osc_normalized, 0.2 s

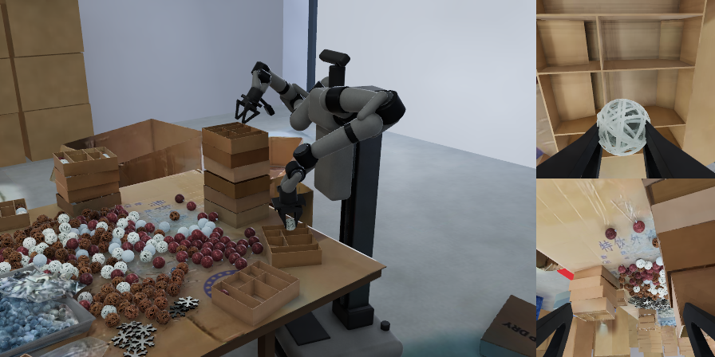R 279 -250 348, 55 2 -84, 1 100 3, 90. L 281 285 114, -12 -7 -99, -98 20 10, 31. Camera 880 1696 833, -33 -88 -34, -94 35 0

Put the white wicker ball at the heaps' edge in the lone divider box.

[0.006, 0.000, 0.012, 0.000, 0.000, 0.000, -0.99, -0.064, 0.063, -0.154, 0.057, -0.085, -0.058, 0.55]
